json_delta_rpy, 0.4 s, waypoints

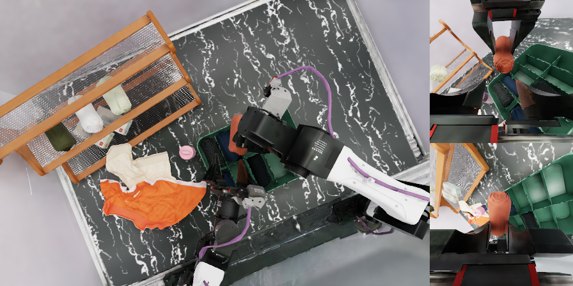R 358 2 210, 42 17 -89, -48 -79 -38, 32. L 312 60 177, 84 -53 -9, -51 -75 -42, 76. Camera 349 85 898, 3 -1 -100, -38 -92 0

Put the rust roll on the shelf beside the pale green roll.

{"right": {"position": {"x": -0.5, "y": 9.9, "z": 10.5}, "rotation": {"roll": 1.9, "pitch": -0.7, "yaw": -2.4}, "grip": 0.27}, "left": {"position": {"x": 21.6, "y": -16.6, "z": 15.1}, "rotation": {"roll": -0.7, "pitch": -2.6, "yaw": -0.8}, "grip": 0.84}}
